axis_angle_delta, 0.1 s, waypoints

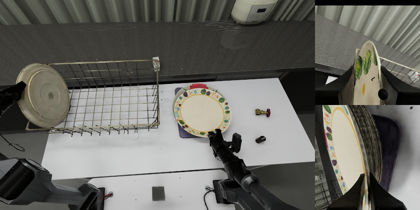R 241 -272 77, 80 7 -60, -59 -4 -80, 5. L 403 532 330, 94 -22 -25, -9 -89 44, 40. Camera 4 5 865, 47 -3 -88, -6 -100 0

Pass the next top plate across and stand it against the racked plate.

right position: -0.5 0.0 1.5; rotation: -0.49 0.82 0.29 2.2; gripper: 0.0
left position: 0.1 2.0 4.0; rotation: 0.80 0.11 0.59 5.5; gripper: 4.6
